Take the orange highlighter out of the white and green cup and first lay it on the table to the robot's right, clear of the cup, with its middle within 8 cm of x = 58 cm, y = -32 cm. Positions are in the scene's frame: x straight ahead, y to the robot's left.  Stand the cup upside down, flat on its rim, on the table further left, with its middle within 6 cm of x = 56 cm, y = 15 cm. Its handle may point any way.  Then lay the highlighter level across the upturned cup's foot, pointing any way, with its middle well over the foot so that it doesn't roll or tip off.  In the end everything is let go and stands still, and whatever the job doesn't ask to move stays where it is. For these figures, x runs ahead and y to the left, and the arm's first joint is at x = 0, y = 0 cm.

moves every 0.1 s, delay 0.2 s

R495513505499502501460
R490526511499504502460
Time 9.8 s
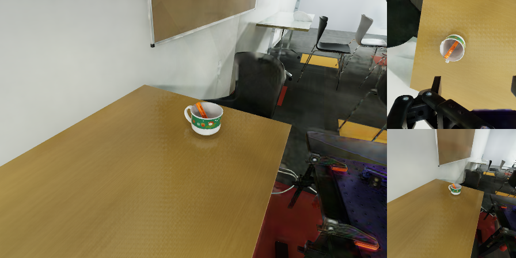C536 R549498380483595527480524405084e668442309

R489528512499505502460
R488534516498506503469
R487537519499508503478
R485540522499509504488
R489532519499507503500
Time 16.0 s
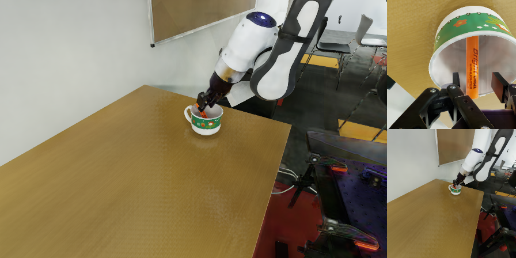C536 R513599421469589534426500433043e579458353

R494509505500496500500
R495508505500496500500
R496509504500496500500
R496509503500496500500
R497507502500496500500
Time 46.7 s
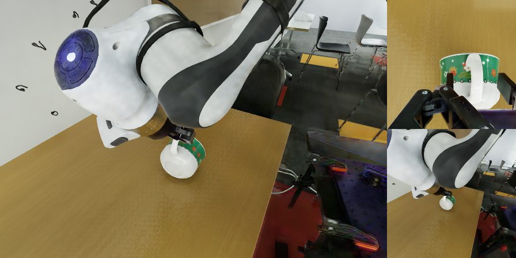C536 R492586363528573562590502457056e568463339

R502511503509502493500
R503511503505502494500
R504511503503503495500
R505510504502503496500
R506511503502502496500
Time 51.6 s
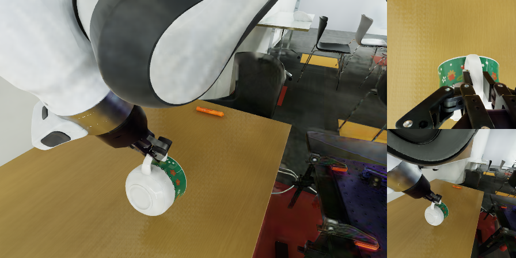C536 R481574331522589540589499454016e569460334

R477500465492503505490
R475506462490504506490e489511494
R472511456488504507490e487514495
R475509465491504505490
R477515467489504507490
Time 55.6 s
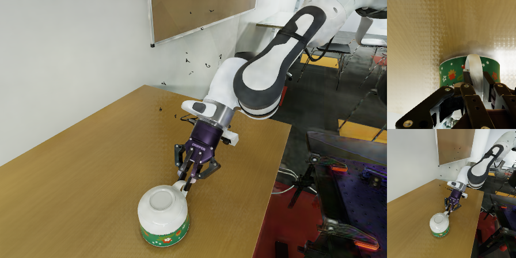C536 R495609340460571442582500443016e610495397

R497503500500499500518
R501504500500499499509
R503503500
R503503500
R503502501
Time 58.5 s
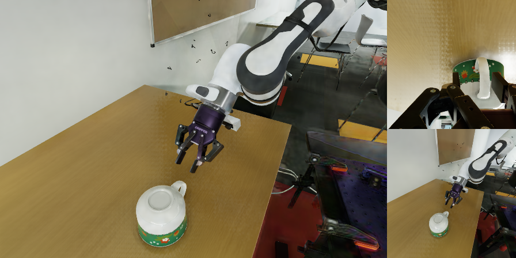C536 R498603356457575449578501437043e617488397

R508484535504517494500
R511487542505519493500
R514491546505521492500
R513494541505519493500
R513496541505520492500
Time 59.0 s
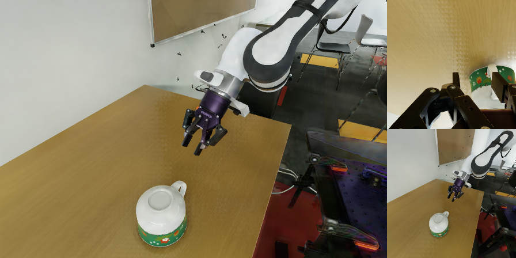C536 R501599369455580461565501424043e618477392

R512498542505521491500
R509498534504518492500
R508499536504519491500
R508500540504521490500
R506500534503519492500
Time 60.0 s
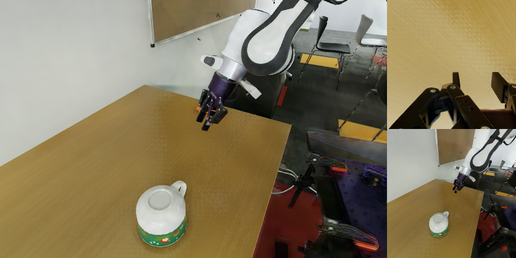C536 R509600399463593491528502404043e608460379

R508509530498518491500
R509511532497518490500
R510513533497520489500
R509514528496517489500
R510515531496518489500
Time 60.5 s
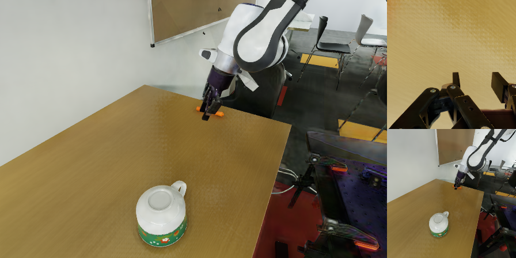C536 R513600415472596502506504400043e601458374

R510517533495519489500
R511518530495518490500
R511521532494518490500
R511525534493519489500
R510529532493518490500
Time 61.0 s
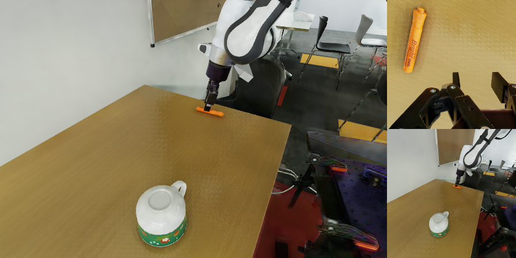C536 R516598428483598506488504401043e597459372

R508532532493517491500
R506534527493515492500
R506534523492513493500
R505533518493511494500
R503531511493509495500
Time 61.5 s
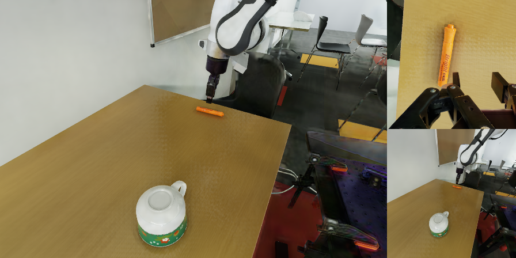C536 R520599441493600506471504404043e593463374

R503531507494508496500
R503530505494507496500
R504529504494506496500
R505529503494506496500
R505529503494506496500
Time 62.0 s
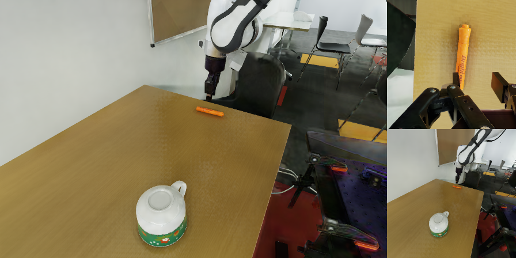C536 R520601448496600505465504406043e592467376

R505529502494506496500
R505529501494506497500
R504529498494505497500
R504529496494504498500
R503528494494503498500
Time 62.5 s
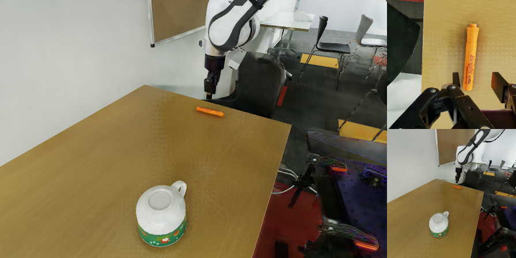C536 R521601451498600505462504408043e591469377

R504528493494503498500
R504528492494503498500
R504527492494503498500
R503525493495502498500
R502519496497502499500
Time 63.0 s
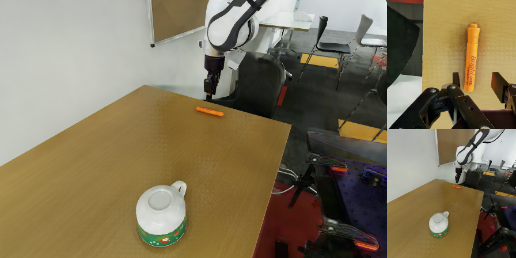C536 R521603450499600502461502408043e590471378

R501512498
R500504499
hold
R500495500
R501496499
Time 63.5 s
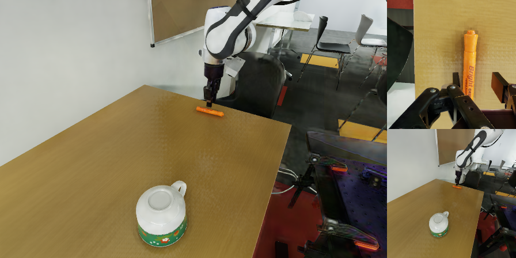C536 R522609449500600500459500409043e589475380

R502497498
R502497498
R502497497
R502497497
R502497497
R502498497
R503498497
R502499497
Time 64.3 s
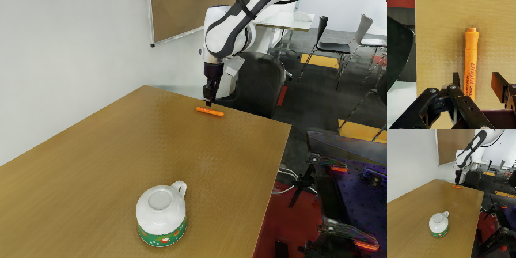C536 R521608450500600500459500409043e589475380

R502500497
R501500498
hold
hold
hold
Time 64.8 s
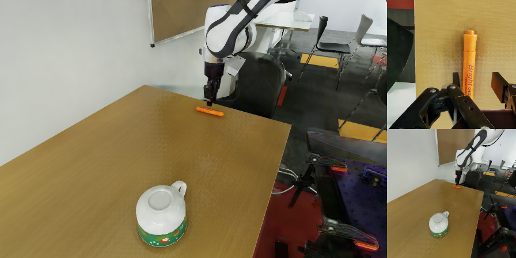C536 R522608449500600500459500409043e589474380

hold
R497510502
R496518503500499500500
R495522503
R494526504
R493526507
R491525510
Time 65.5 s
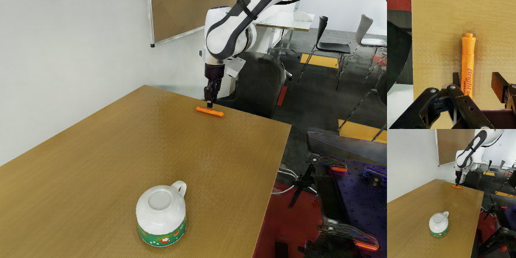C536 R523611447501600498459499409043e589475380

R490522512
R490519513503499501500
R490519513503499501500
R491519513503499501500
R491520513503499501500
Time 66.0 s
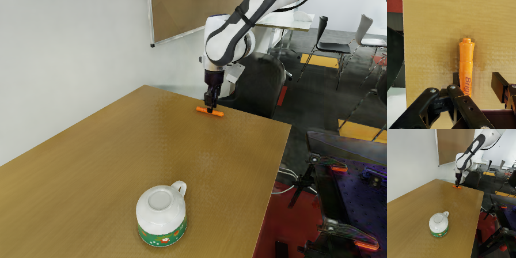C536 R523616447501600497459498409043e588478381

R492518514503499501500
R492515514503499501500
R493512514503499501500
R493511514503499501500
R493510513503499501500
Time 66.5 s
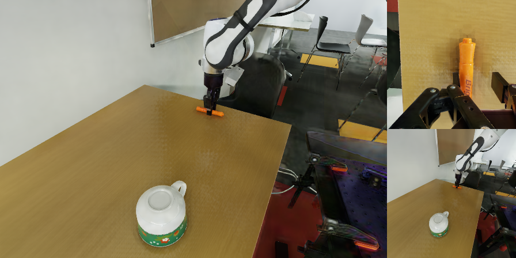C536 R522618447501600497459497409043e587480382

R494510511503499501500
R496508508
R498504505
R499501502
R500498501
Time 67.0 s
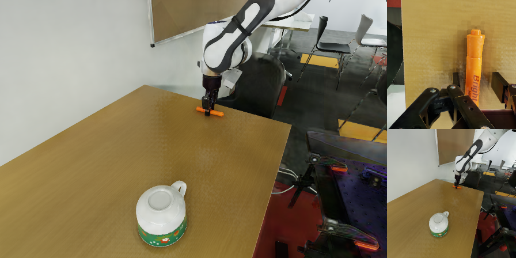C536 R520621450500600499459499409043e587483383

R501498499
R502498499
R502499498
R502499498
R502499498
R502499498
R502499498
R502499498
R502499498500500499460
R501499498500500499460
R501499498500500499460
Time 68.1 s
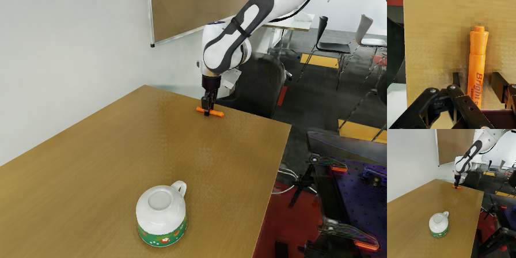C536 R520621450500600500460500408040e586484383

R501499498499500500470
R502500497499500500479
R502500498499500500483
R502500498499500500484
R502500498499500500483
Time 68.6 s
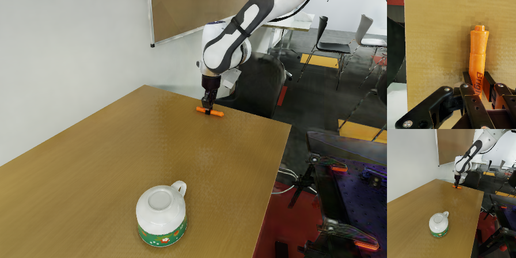C536 R520621450500600500460500408017e586482382

R502500498
R502500498
R502500498
R502500498
R500486491
R497472484499499500490
R491459469500495500490
R485448456500492500490
R483453449500491500490
R485462447501490500490
R487472449501490500490
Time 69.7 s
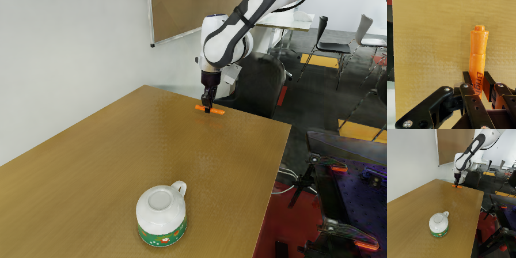C536 R517610438500600498466498406017e587474378

R492483466502493500490
R490486469502493500490
R487486470503493501490
R483485465503492502490
R483486473503493503490
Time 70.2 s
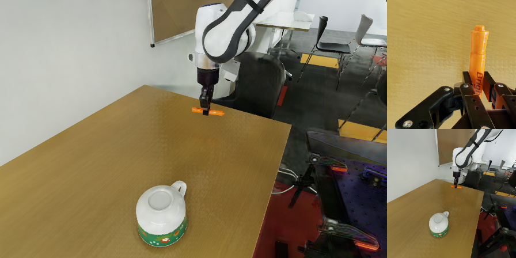C536 R515605423503600497475498403017e588465371

R482484471503493503490
R481483470503492503490
R479482465503491503490
R481485474503493503490
R481484472504493504490
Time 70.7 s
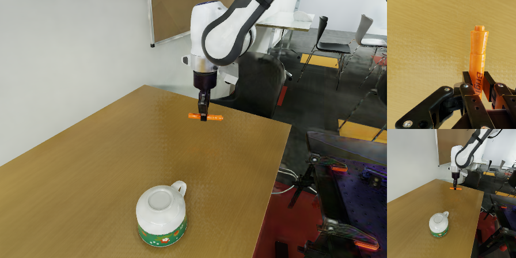C536 R512602409503600497485497401017e587460366

R480484470504492504490
R479483465503490504490
R481485474503493503490
R480484472503492504490e498489481
R479483471503492504490
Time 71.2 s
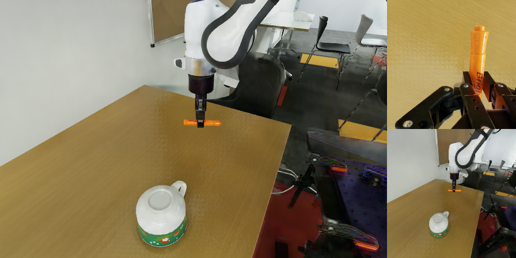C536 R508599395504600497496497400017e587457361

R477482464503490504490
R479484474502492504490
R478484471502492504490
R478483470502491504490
R476483464501490504490
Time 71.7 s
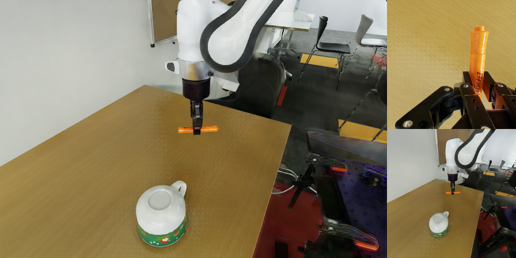C536 R504596382504600498506498400017e586453355

R479484473502491504490
R479484471502491504490
R479483469502490503490
R477483463502489503490
R479484472502491503490
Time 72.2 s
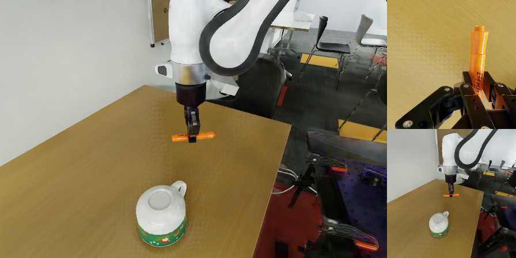C536 R501594370503600498515498401017e586451351

R479485470502491503490
R479485469501491503490
R478484463501490502490
R480486472501492502490
R480486470502492502490
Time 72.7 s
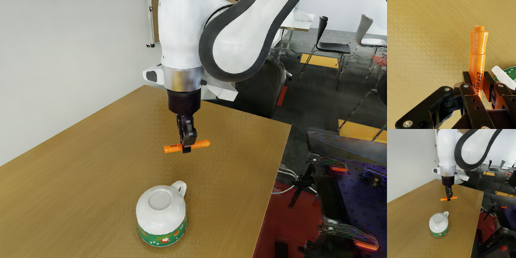C536 R496591354502600498527498404017e585450346

R478487467502492502490
R477487461502491502490
R479488470502493502490
R477490469501494502490
R475492469501494502490
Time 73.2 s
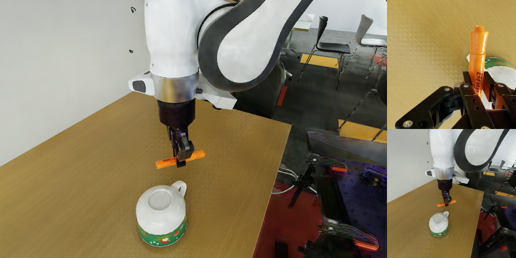C536 R493590342502600499536498407017e583450343

R474493468501494502490
R474494474501496502490
R474499477501496502490
R474503481501497502490
R474506483500497502490
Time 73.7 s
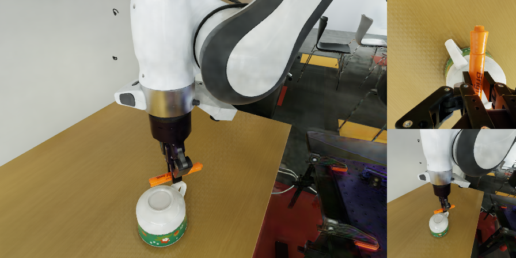C536 R492590331502600500543499410017e582450339

R474507485
R474506488
R474506491
R474507494500499503490
R475507495500499503490
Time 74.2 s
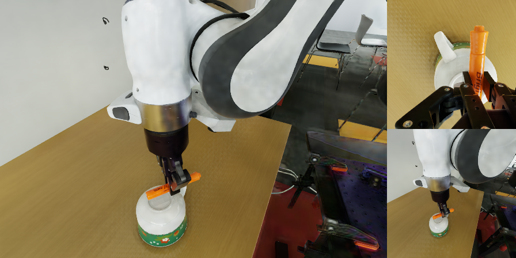C536 R491592326503600500546499411017e579452339

R475508496500500503490
R475507497500500504490
R475505498500500504490
R475503498500500504490
R474501499500501505490
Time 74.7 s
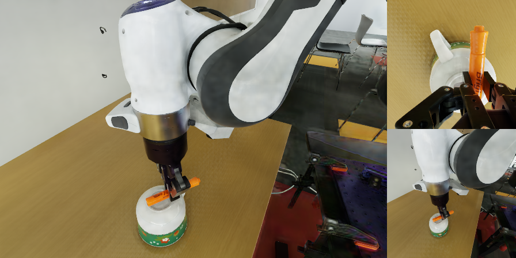C536 R491595325504600500547498412017e577453339

R474500499500501505490
R474499499500501505490
R474499498500500505490
R478500498500500504490
R485501499
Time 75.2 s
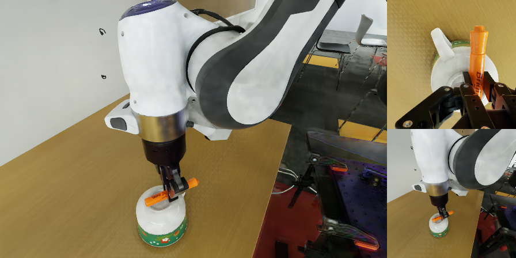C536 R488595325502600500546499411017e576454339

R492501500
R497501501
hold
R502499500
R502498500
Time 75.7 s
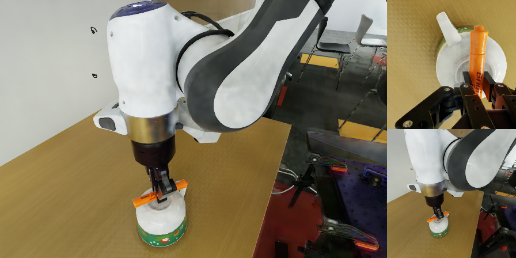C536 R484596325500600500546500411017e575456339

R502498500
R502498500
R502498500
R502498500
R502498500
R502498500
R502501500
R502504500
R502506500
R502508500
R502508499
R502507499
R501506499
R501506500
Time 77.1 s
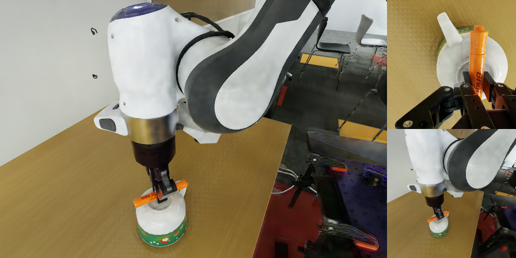C536 R484596325500600500547500411017e574456339

R501505500500500500520
R501505500500500500520
R501505499500500500520
R501504499499501500511
R500502499
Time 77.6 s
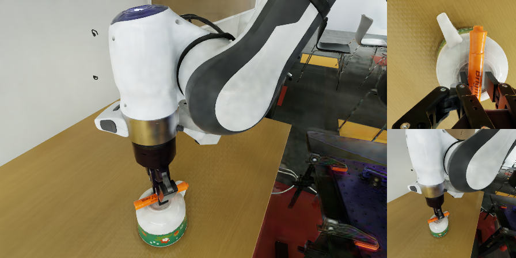C536 R485597325500600500547500412033e574456339

R500501500
hold
hold
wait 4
R500487500500500499540
R500475500500500499540
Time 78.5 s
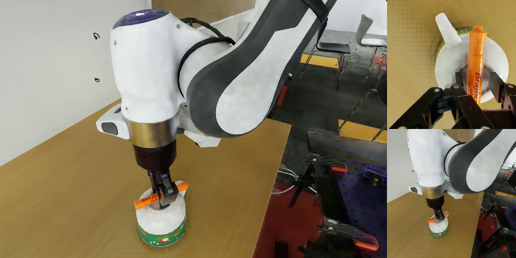C536 R485598325500600500546500411036e574456339

R500458500500500499540
R502444500500499499538
R504438501500498498529
R507439502501497498520
R509457502501497497512
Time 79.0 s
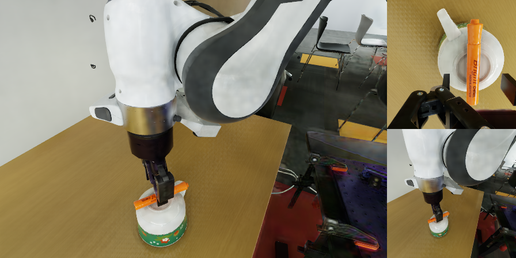C536 R482585324498600500544501410077e578452338

R510474501500497497500
R511488499499497497500
R511496499499497497500
R511497499499497497500
R510496499499497497500
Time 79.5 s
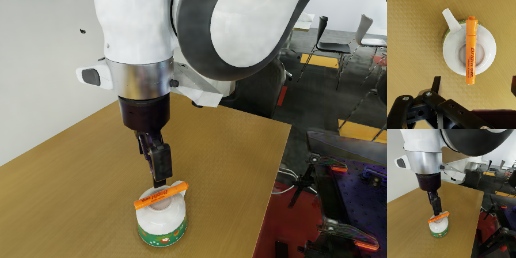C536 R482577325498600501544502410085e583448336

R508495499499498498500
R505495500
R504496501
R502497500
hold
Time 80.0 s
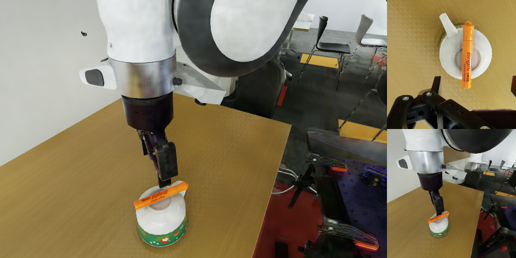C536 R484577325500600499546499411085e584447336

hold
hold
hold
hold
hold
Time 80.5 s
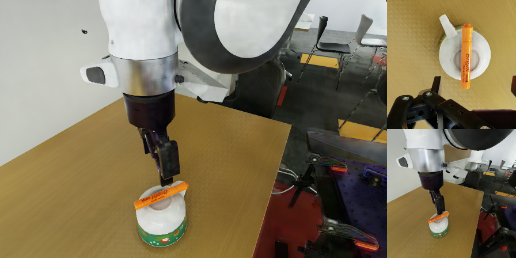C536 R485576325500600500546500411085e585447336

hold
hold
hold
hold
hold
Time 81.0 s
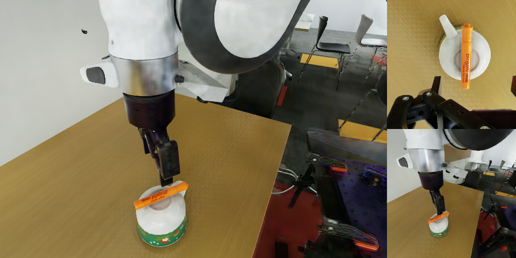C536 R485576325500600500546500411085e585447336

hold
hold
hold
hold
hold
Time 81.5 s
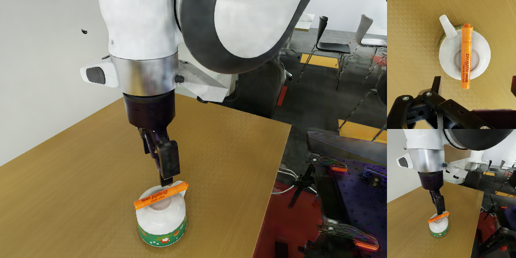C536 R485576325500600500546500411085e585447336

done
